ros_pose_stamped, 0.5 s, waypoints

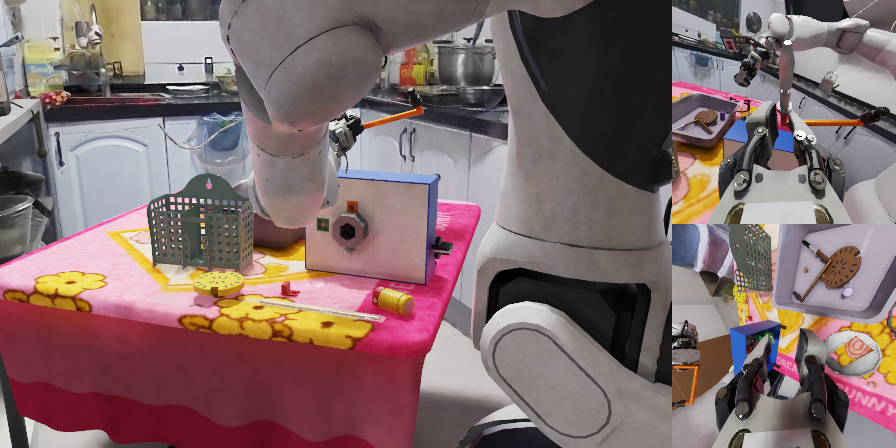R 566 -175 234, 23 57 -79, 32 -81 -49, 34. L 368 39 286, 25 -93 27, -93 -16 33, 12. Camera -159 890 395, 52 -81 -28, -84 -54 0
right_pose: {position: {x: 0.5655, y: -0.1749, z: 0.2336}, orientation: {x: -0.938, y: -0.120, z: -0.161, w: 0.283}}
right_gripper: {position: 0.0337}
left_pose: {position: {x: 0.3675, y: 0.0387, z: 0.2860}, orientation: {x: 0.537, y: -0.279, z: 0.540, w: 0.585}}
left_gripper: {position: 0.0122}

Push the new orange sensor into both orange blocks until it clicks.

right_pose: {position: {x: 0.5213, y: -0.1538, z: 0.2844}, orientation: {x: -0.906, y: -0.092, z: -0.099, w: 0.401}}
right_gripper: {position: 0.0290}
left_pose: {position: {x: 0.3716, y: 0.0420, z: 0.3070}, orientation: {x: 0.452, y: -0.222, z: 0.618, w: 0.604}}
left_gripper: {position: 0.0000}
